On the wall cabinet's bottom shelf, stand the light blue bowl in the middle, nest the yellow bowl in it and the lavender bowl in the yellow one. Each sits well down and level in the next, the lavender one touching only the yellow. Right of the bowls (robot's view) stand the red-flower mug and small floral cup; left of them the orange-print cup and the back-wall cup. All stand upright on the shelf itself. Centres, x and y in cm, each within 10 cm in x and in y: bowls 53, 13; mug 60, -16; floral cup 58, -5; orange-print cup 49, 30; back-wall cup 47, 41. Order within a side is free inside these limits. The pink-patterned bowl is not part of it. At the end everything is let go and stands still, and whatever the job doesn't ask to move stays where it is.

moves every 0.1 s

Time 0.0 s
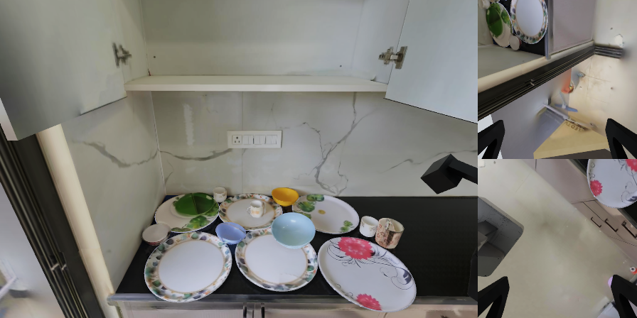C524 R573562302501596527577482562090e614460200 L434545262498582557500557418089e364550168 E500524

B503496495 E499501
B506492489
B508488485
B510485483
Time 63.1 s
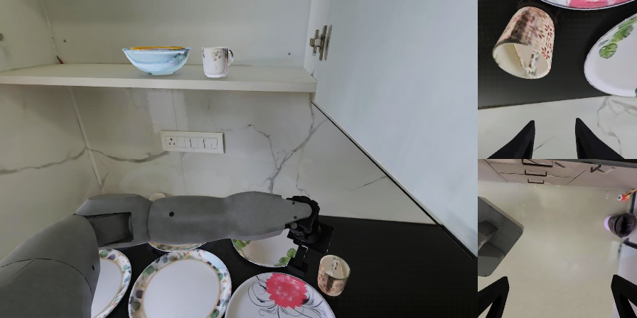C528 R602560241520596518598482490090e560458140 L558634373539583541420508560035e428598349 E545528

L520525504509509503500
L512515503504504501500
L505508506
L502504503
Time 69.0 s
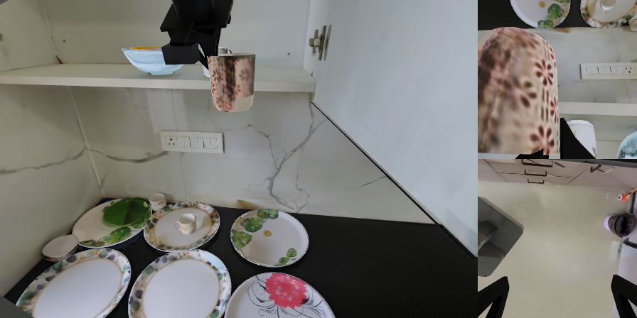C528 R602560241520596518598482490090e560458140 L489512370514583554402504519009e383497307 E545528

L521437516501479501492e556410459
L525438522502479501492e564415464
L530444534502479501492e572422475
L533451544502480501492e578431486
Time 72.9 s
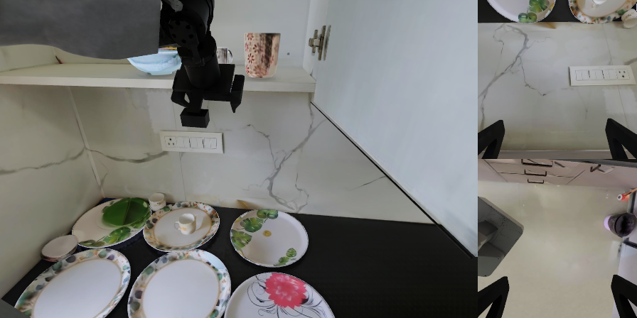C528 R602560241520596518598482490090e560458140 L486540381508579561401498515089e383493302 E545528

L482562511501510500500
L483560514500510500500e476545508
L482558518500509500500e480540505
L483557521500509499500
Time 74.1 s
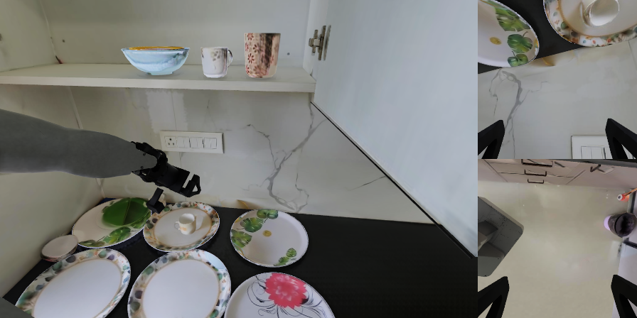C528 R602560241520596518598482490090e560458140 L459612410534576555415500553089e372523311 E545528

L473562525500508499500
L473562523500509499500
L472562518500510499500
L471561516500509500500
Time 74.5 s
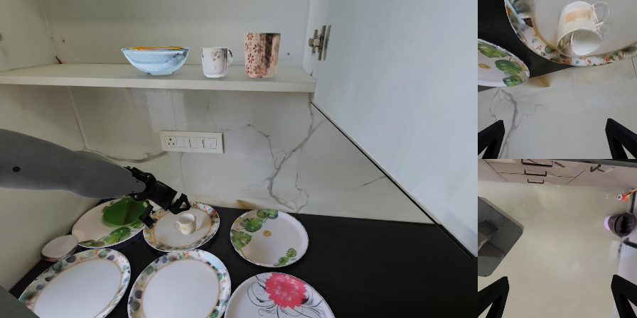C528 R602560241520596518598482490090e560458140 L448635419543575550424501565089e374531318 E545528

L476551509500508500500
L481541504500507500500
L489526501500504500500
L495515501
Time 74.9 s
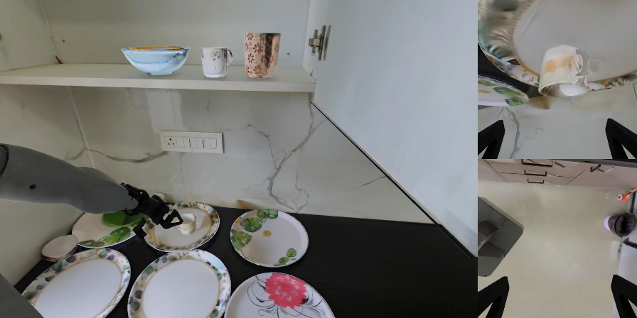C528 R602560241520596518598482490090e560458140 L442649420547575546429501571089e376537323 E545528

L499505500
L499503500
L499502500
L498502500
L498502499
L498501499
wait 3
L501500503
L502499505
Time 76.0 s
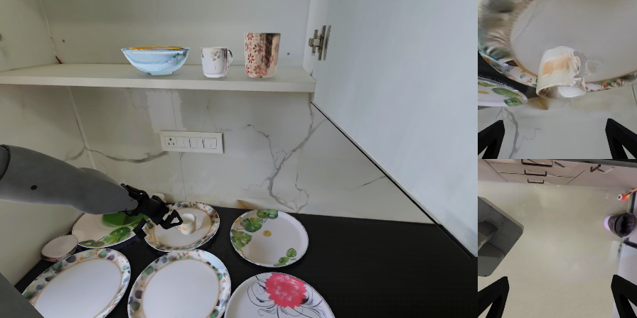C528 R602560241520596518598482490090e560458140 L442650421547575547429501571089e377538324 E545528

L507505512501501499500
L512511517
L518525517501501499500
L522534516
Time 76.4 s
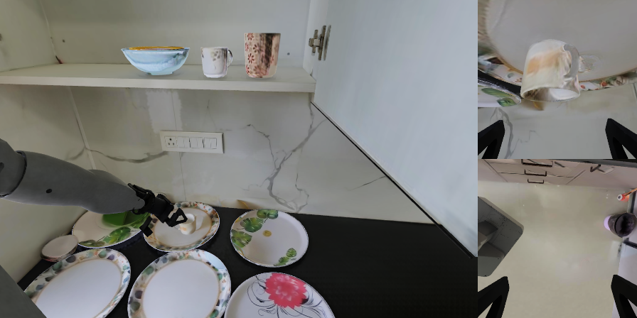C528 R602560241520596518598482490090e560458140 L445655428548573548430499571089e379545328 E545528

L520537513
L518534511
L513524508
L510516507
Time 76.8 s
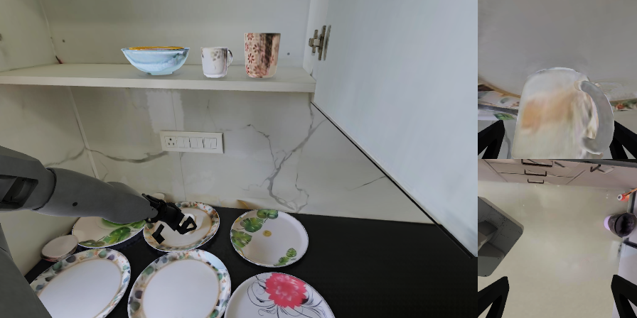C528 R602560241520596518598482490090e560458140 L452666431549574547430500571089e384556333 E545528

L504508505501500500460
L501504503501500500460
L501502501500500500460
L500501500500500500460
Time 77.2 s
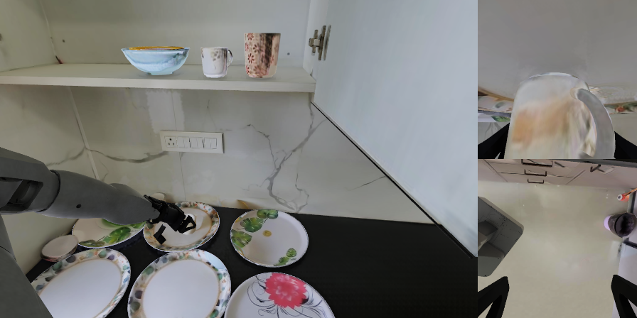C528 R602560241520596518598482490090e560458140 L452668433548573548430500571066e385558334 E545528

L500500501500500500460
L500500500500500500460
L499497501
L500494501
L500481500
L500468500
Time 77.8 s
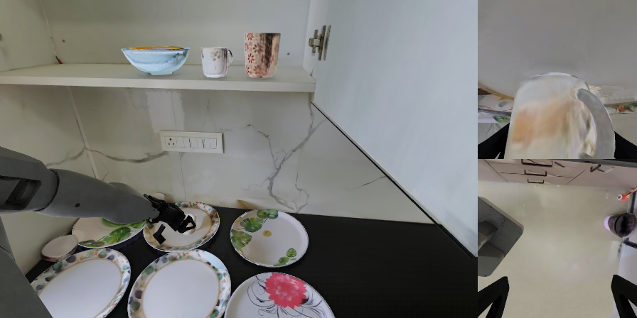C528 R602560241520596518598482490090e560458140 L452666432548574547430500572066e384556333 E545528

L495449499
L492438498
L486435492501498500490
L483437488
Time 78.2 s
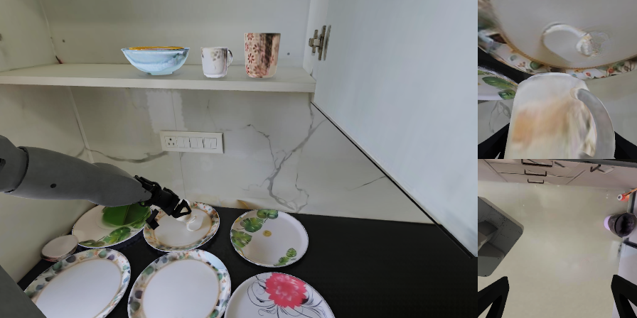C528 R602560241520596518598482490090e560458140 L449645429548574548429500571066e378542326 E545528

L481440484
L481442483501499500490
L480443481
L481443479
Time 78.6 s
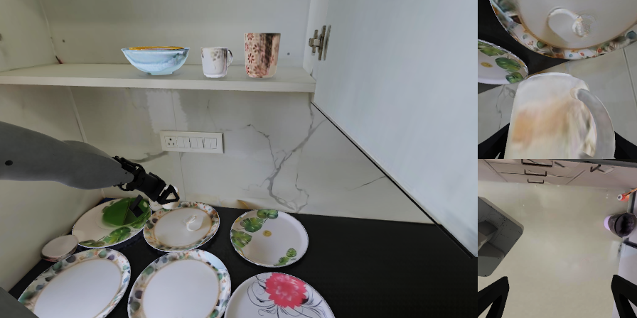C528 R602560241520596518598482490090e560458140 L443627422547574548429500570066e374526316 E545528

L480444478501499499490
L480444478
L479445477
L479445476
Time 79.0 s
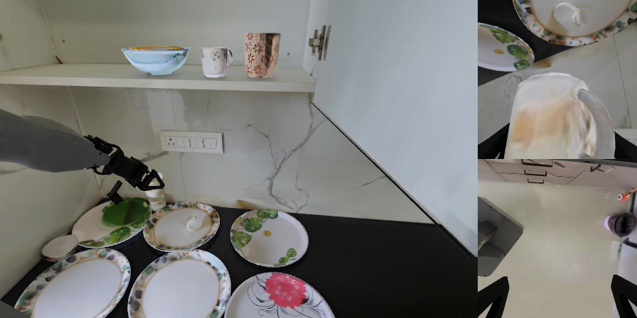C528 R602560241520596518598482490090e560458140 L434604411547574548429501570066e371509299 E545528

L480444476
L480443476
L480444475
L480444475
